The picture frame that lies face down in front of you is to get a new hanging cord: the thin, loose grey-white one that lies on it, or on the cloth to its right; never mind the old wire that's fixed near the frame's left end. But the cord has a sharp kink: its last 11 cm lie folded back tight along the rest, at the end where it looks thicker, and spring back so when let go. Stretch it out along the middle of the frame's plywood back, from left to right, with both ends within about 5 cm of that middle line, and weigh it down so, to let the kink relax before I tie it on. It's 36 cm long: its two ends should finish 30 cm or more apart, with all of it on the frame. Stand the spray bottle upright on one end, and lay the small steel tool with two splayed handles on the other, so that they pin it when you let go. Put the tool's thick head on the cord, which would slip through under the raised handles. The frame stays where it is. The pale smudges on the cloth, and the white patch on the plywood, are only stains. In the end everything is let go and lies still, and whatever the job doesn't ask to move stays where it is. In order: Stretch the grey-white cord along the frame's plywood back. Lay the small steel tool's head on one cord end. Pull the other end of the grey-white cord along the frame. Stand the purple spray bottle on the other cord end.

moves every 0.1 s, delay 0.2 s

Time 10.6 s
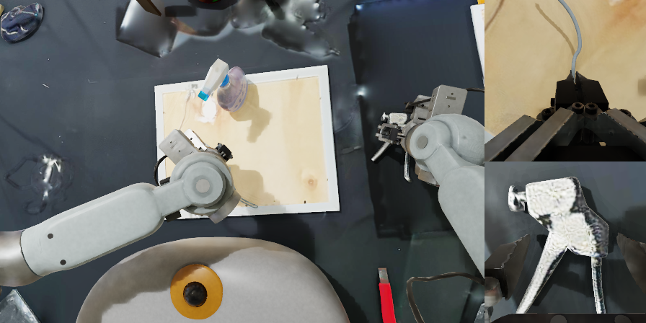C579 R557710279504598521597501475075e571578196 L448699267482596522572498569002e385598215

R502500501e505490511 L495520498499496500498
R505499501 L495512498e503500502
R505499501 L497505499
R503500499 L498501501
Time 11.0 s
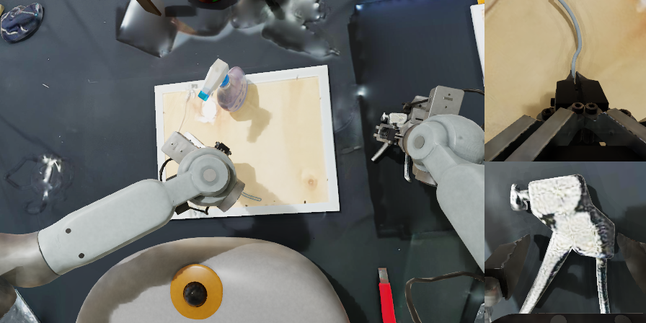C579 R556711280504598522597501475075e571577199 L446706267480596519564498577002e389599213

L498501501
L498502500
L498502500
hold
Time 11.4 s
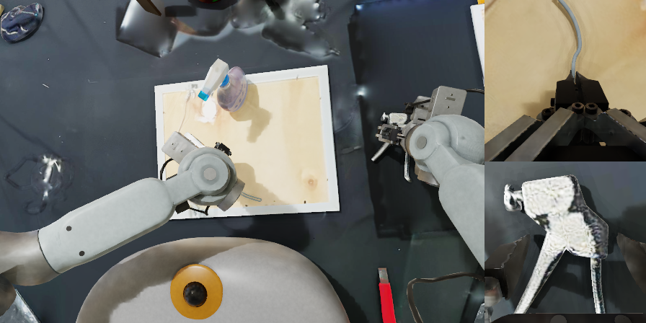C579 R557711279505598521597501475075e571577199 L446707267480596519564498577002e389599214

hold
hold
R501500501500500500460 L499502500
R502501501500500500460 L498503500
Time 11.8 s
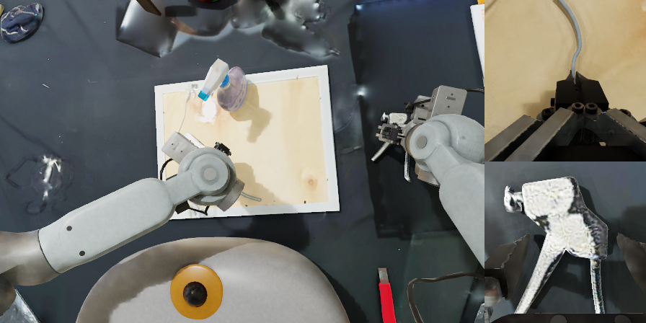C579 R557711280505598522597501475075e572577199 L446707267479596519564498577002e389599214

R502501500500500500460 L498502499500500500514
R501501499499500500460 L500501499500500500512
R500501499499500500460 L500501499500500500510
R500501499500500500460
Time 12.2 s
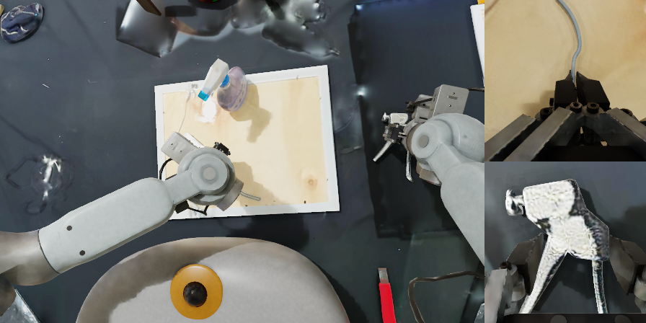C579 R557711280504598522597501475053e572576199 L445708267479596520564498577007e389599214

hold
hold
hold
hold
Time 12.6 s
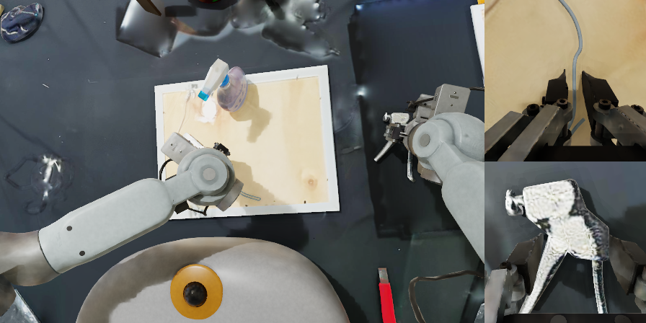C579 R558711280505598522597501475053e572576200 L445708267479596519564498577013e389599214

L501499500
Re502495506
Re502495506
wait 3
R498490499 L499488500
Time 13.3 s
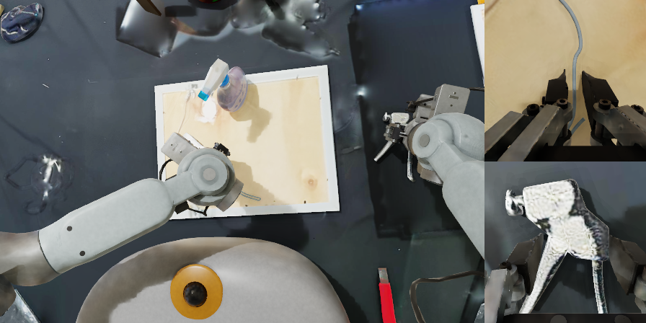C579 R558711280505597522597501475053e573575200 L445708267479596519564498577013e389599214

R497479498 L498477500
R493470499 L498461506502507500540
R489468501 L498452509503514500540
R473474497501496501490 L501447512504521500540
R462480494501493501490e506490501 L501446514504526500523
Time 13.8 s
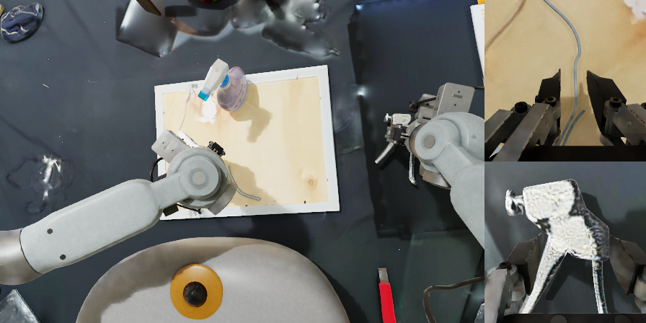C579 R557703278505598521597500474053e576571198 L444697268479596521568499573032e383596216

R449488490500492501490e500497505 L501446514504528500512
R445493489500491500490 L500446514505527500500
R440496489501491501490 L502445514505527500500
R438497488501492501490 L502445515504527500500
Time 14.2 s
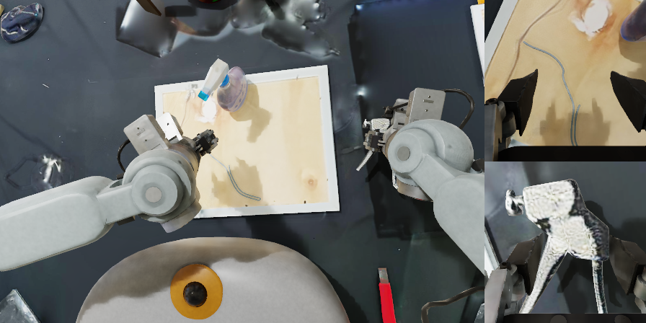C579 R543697274504598521599500483053e578569198 L443676273488594532590496544064e369588222

R440498487500492501490 L506448520505527500500
R439497487500491501490 L508452523505527500500
R441497488500491501490 L513458525504528500500e482464520
R441497489500492501490 L515461530505527500500e487464520
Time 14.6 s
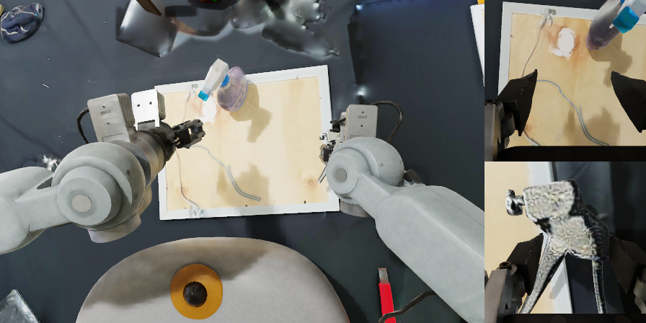C579 R520697269501598522600500494053e573575200 L444656281502592540600495506065e358576228

R441498491500492501490 L520467536505525501500
R440497493500491501490e475516518 L523473539504524501500
R439497496500493501490e471516520 L522481539503519501500
R440497498501495500490 L518489534503515501500e511471525
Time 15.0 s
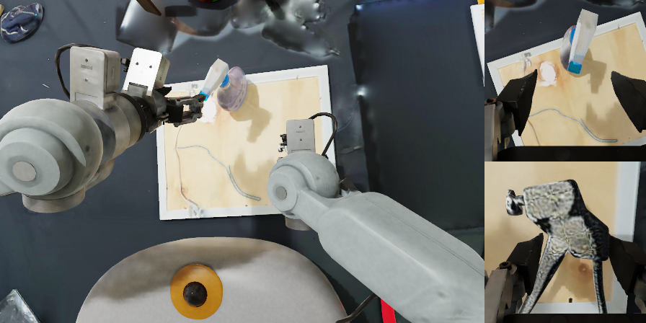C579 R497697264499598521600500506053e564582203 L453641293518589542594496467065e354563236

R441498500 L514495524502510501500e510471522
R442499500 L506497519502506502500
R443499504 L503500509500503501500
R443500505 L500501503e502482509
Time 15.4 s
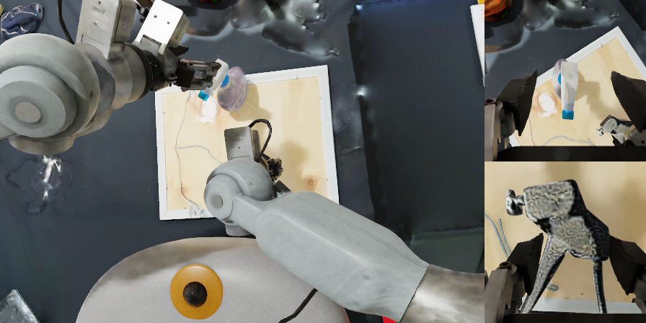C579 R474696262498598521599500512053e551590210 L461636305526588541586499449065e358553245

R450500506 Le501477510
R457500506 L499499501
R470500505e475501515
R479500504e483497514 Le502485506
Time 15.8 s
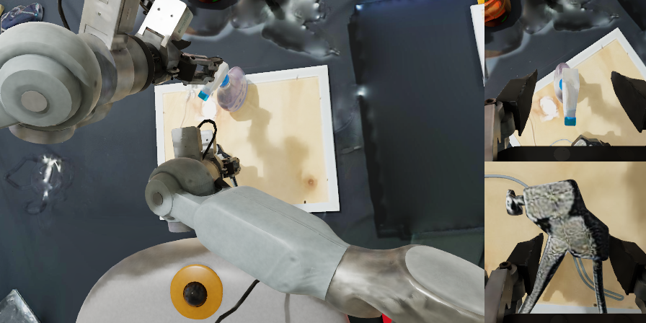C579 R452696263497598521599500512053e534596214 L461636306526588540585499447065e359547248

R492500505 Le502483507
R498499504 L499499502
R500499503
R500498503
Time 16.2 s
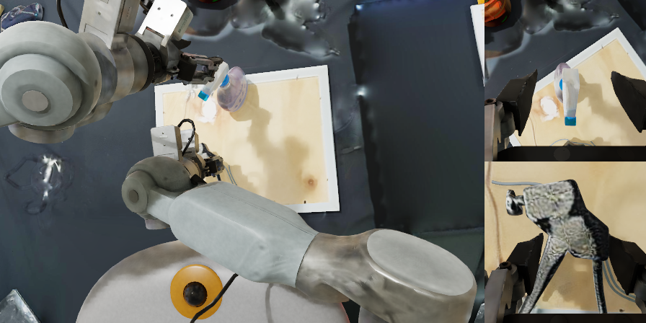C579 R445697264497598521599500512053e527596218 L461636306526588540585499447065e360544249

R500498503
R500498503
R499499502
hold
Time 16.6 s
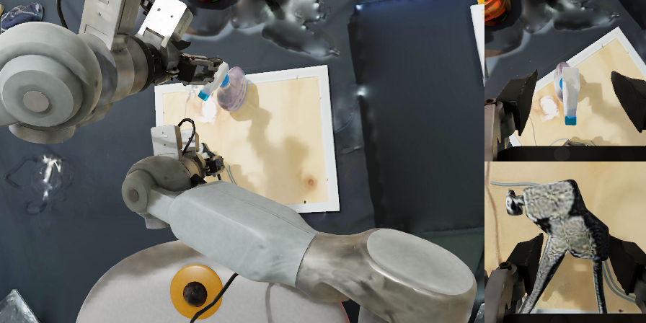C579 R445697264497598521599500512053e527596218 L461636306526588540585499447065e360543249

hold
hold
R490502505500499501490
R481504510500498501490
R469506516500496500490
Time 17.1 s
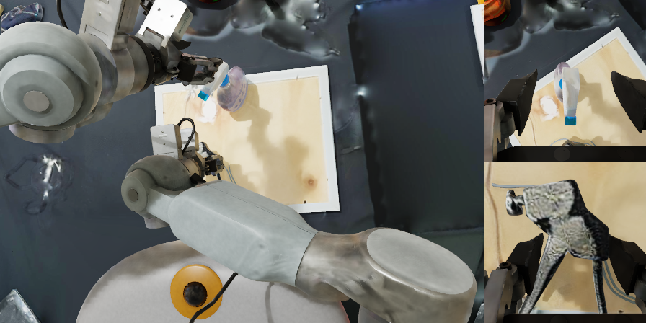C579 R444697265497598521599500512053e526596219 L461636306526588540585499447065e360543249

R464508520500495500490
R468512518500496500490e463492519
R478517515500497499490e468491517
R492519509
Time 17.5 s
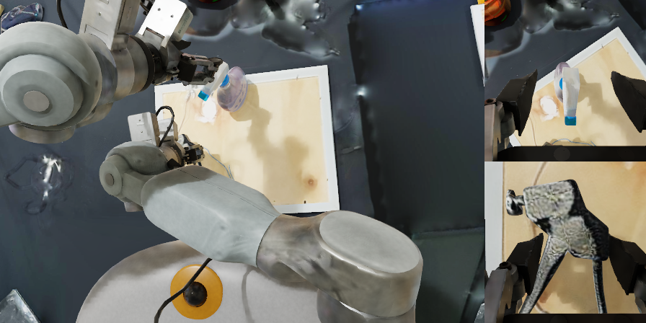C579 R431699271494598521598502517053e515595223 L461636306526588540585499447065e360543250

R499517505
R503512502
R502507500
R500503499500500500520
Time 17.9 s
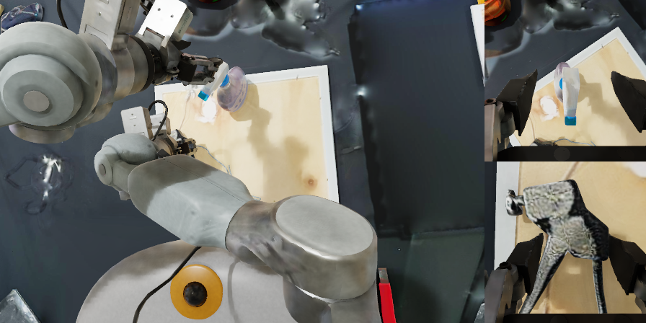C579 R427705274495598520598501519053e506593227 L461636306526588540585499447065e360543250

R500502499500500500520e500495507
R500501499500500500518e500495507
R501501501501499499507
R501502499
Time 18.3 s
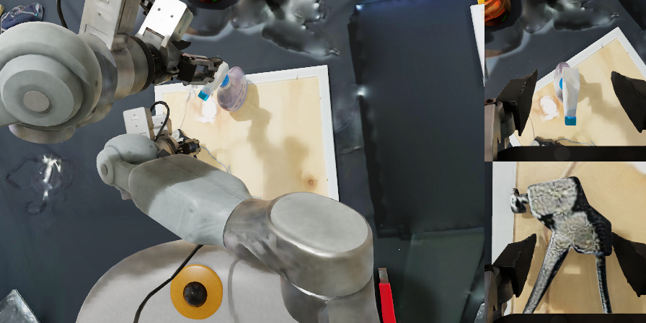C579 R427706274495598520598502519068e506592228 L461636306526588540585499447065e360543250

R501502499
R501501498
hold
hold
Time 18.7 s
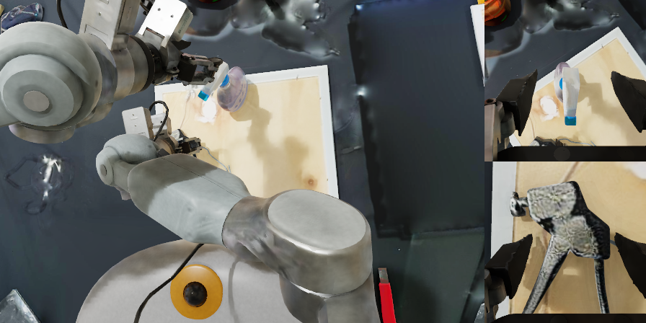C579 R427706275495598521598501519071e506592229 L461636306526588540585499447065e360543250

R501488498
R502475498
R517470491
R532470484
R547489475501498501460
R548504469502495502460
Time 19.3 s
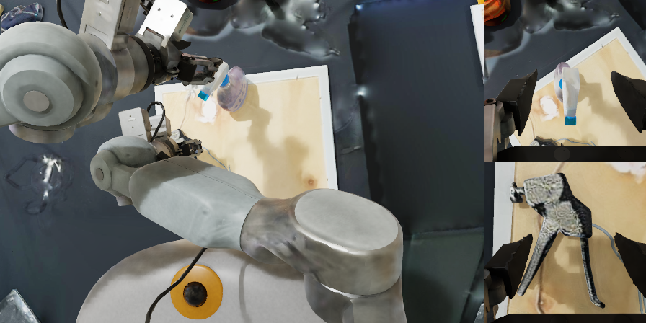C579 R435697271496598521598500519071e518591228 L461636306526588540585499447065e360543250

R545515470502494501460
R538517475502494501469
R524511483502495501481
R519508488501497500490
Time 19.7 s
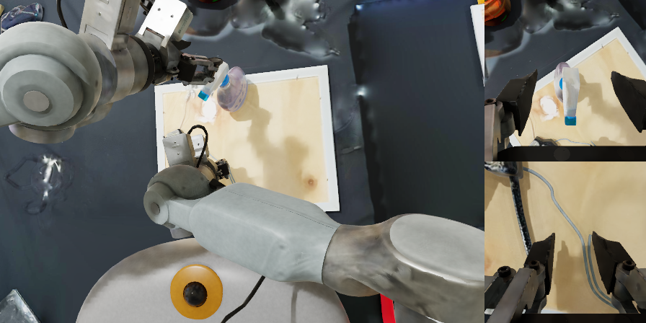C579 R452701261492597524597501526023e536590222 L461636306526588540585499447065e360543250

R507503494
R503501498
hold
hold
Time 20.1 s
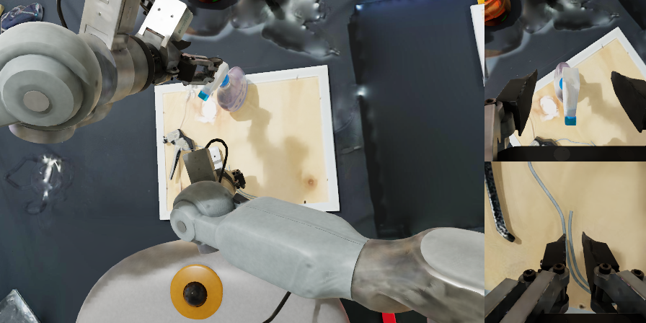C579 R457703257492597525596501529014e542589220 L461636306526588540585499447065e360543250

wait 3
R499501503
R499502506
R499503508
R498503509
R497503509501500500500
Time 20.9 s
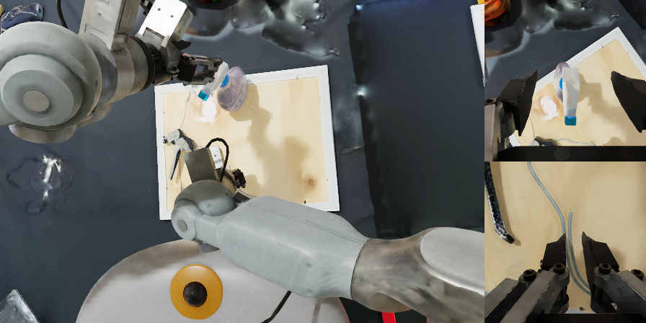C579 R457703258492597525596501529014e541589220 L461636306526588540585499447065e360543250

R497503509
R498501507
R499502507
R498503507
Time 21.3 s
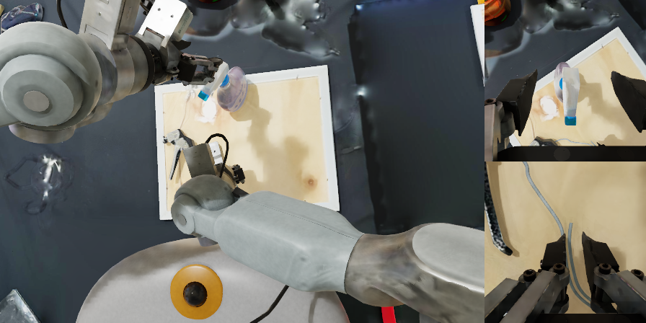C579 R456705261492596525596501529014e540590221 L461636306526588540585499447065e360543250

R498503507
R498503505
R499504505
R499503504
